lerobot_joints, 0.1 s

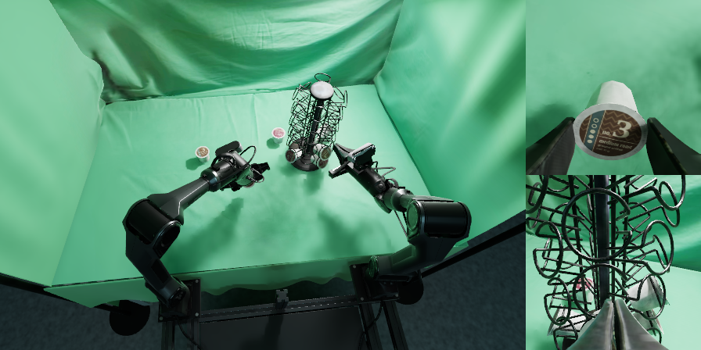R joints -8 88 -22 -41 -60 17, 362 -218 178, 88 45 -16, 45 -89 0, 0. L joints -41 99 -69 13 47 -67, 314 67 106, 30 -12 -95, 28 -94 21, 49. Camera -163 46 991, 48 -3 -87, -8 -100 -1
{"right_j1.pos": -8.0, "right_j2.pos": 88.5, "right_j3.pos": -22.2, "right_j4.pos": -40.8, "right_j5.pos": -59.5, "right_j6.pos": 17.2, "right_grip.pos": 0, "left_j1.pos": -41.4, "left_j2.pos": 98.7, "left_j3.pos": -69.2, "left_j4.pos": 13.0, "left_j5.pos": 47.2, "left_j6.pos": -66.5, "left_grip.pos": 49}

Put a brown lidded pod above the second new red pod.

{"right_j1.pos": -8.0, "right_j2.pos": 88.5, "right_j3.pos": -22.2, "right_j4.pos": -40.8, "right_j5.pos": -59.5, "right_j6.pos": 17.2, "right_grip.pos": 0, "left_j1.pos": -43.0, "left_j2.pos": 97.8, "left_j3.pos": -66.2, "left_j4.pos": 21.1, "left_j5.pos": 37.7, "left_j6.pos": -65.8, "left_grip.pos": 44}
